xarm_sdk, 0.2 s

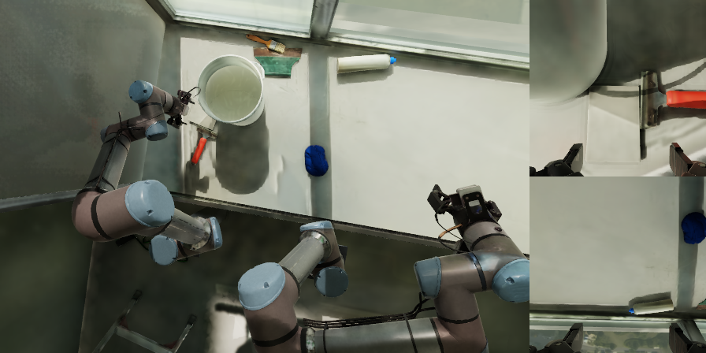R 383 -528 546, 49 0 -87, -1 100 0, 88. L 521 366 111, -4 -21 -98, -98 21 0, 88. Camera 384 -91 1387, -6 7 -100, 16 -98 -8
right.set_servo_cartesian([382.9, -527.9, 546.4, -179.9, 29.3, -179.5])
right.set_gripper_position(850)
left.set_servo_cartesian([521.1, 365.5, 111.4, -179.8, -12.6, -102.3])
left.set_gripper_position(850)

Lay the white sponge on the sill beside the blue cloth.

left.set_servo_cartesian([523.1, 365.8, 105.4, -179.9, -12.9, -101.5])
